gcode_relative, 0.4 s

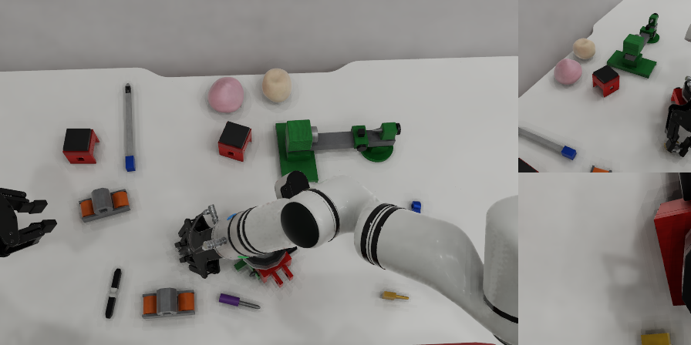R 350 137 25, 17 54 -82, -89 -26 -36, 18. L 349 299 191, 33 -59 -74, -87 -49 0, 25. Camera 95 37 796, 45 -2 -90, -5 -100 0

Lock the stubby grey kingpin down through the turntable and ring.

T1 G91 G1 X-0.3 Y-1.3 Z14.3 A0.0 B-0.1 C0.1 S0.0
T2 G91 G1 X0.5 Y-16.0 Z8.8 A0.4 B1.9 C-0.7 S18.2
